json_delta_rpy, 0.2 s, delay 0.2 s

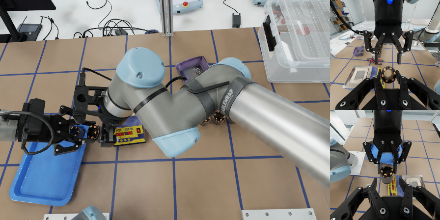R 363 201 277, -4 53 -85, 100 9 0, 72. L 359 238 264, 7 -79 -61, -100 -9 1, 50. Camera 179 -8 793, 41 4 -91, -3 -100 -6

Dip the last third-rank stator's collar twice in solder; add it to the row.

{"right": {"position": {"x": -0.5, "y": 4.4, "z": -7.1}, "grip": 0.83}, "left": {"grip": 0.11}}
